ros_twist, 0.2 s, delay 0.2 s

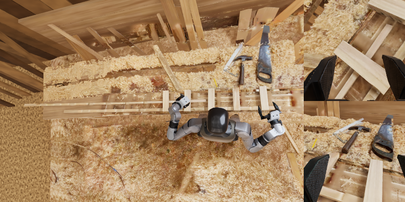R 160 -279 209, 89 37 -27, 37 -93 -6, 82. L 172 230 161, 51 -36 -78, -74 -65 -18, 58. Camera 5 4 1690, 9 30 -95, 10 -95 -30

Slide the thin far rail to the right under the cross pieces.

right_twist: {linear: {x: 0.000, y: 0.000, z: 0.000}, angular: {x: 0.00, y: 0.00, z: 0.00}}
right_gripper: {position: 0.082}
left_twist: {linear: {x: 0.004, y: -0.027, z: -0.049}, angular: {x: 0.32, y: 0.29, z: -0.24}}
left_gripper: {position: 0.051}
